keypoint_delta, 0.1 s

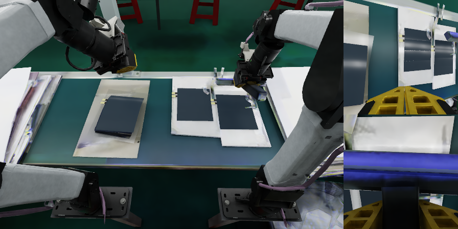R 249 456 447, -4 99 16, 100 4 2, 29. L -114 315 382, 43 81 39, 88 -47 0, 0. Camera 553, -1 82 58, 100 1 0

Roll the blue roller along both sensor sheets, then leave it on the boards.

R521472490539499519481495515 L500500500500500500500500500
